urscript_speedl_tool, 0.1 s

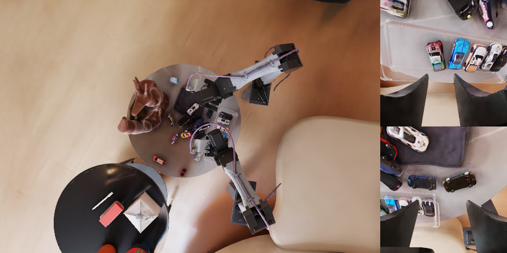R 98 1200 179, -25 97 0, 32 8 94, 77. L 129 1218 -37, -17 97 17, 9 -16 98, 40. Camera 1290, -1 100 4, 100 1 0

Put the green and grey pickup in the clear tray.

speedl(in_tool([0.000, 0.000, 0.000, 0.00, 0.00, 0.00]), a=5) # right
rq_move(29) # right
speedl(in_tool([-0.016, 0.016, -0.003, 0.19, 0.25, -0.22]), a=5) # left
rq_move(134) # left
